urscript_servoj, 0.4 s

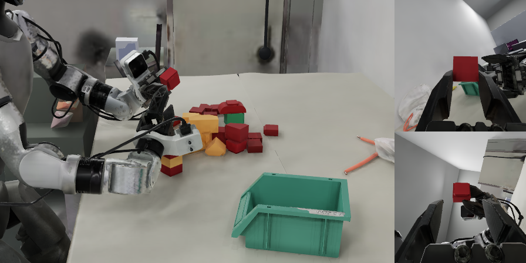R joints -43 -16 -2 36 86 68 51, 311 -9 152, 28 82 49, 18 46 -87, 52. L joints -39 33 -30 30 -39 -57 -40, 317 48 172, 37 -82 43, -71 -55 -44, 31. Camera 307 -1015 516, 6 92 -39, 100 -6 0
servoj([-0.7575, -0.2854, -0.0301, 0.6285, 1.4960, 1.1807, 0.8971]) # right
rq_move(95) # right
servoj([-0.6768, 0.5827, -0.5295, 0.5210, -0.6836, -0.9962, -0.6987]) # left
rq_move(160) # left

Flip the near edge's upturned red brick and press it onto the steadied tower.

servoj([-0.7576, -0.2787, -0.0278, 0.6145, 1.4985, 1.1827, 0.8886]) # right
servoj([-0.6815, 0.5811, -0.5277, 0.5216, -0.6964, -0.9962, -0.7002]) # left
rq_move(255) # left
